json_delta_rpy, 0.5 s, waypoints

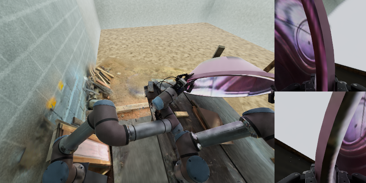R 355 -905 485, 67 47 58, -2 78 -62, 36. L 461 -439 481, 49 -83 28, 53 54 66, 34. Camera -57 -57 926, 67 -1 -74, -3 -100 -1

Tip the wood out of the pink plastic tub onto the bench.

{"right": {"position": {"x": 14.4, "y": 4.9, "z": 0.0}, "rotation": {"roll": -0.5, "pitch": -2.2, "yaw": 0.0}, "grip": 0.00}, "left": {"position": {"x": 17.4, "y": 5.3, "z": 0.1}, "rotation": {"roll": -0.5, "pitch": -2.1, "yaw": 0.0}, "grip": 0.00}}
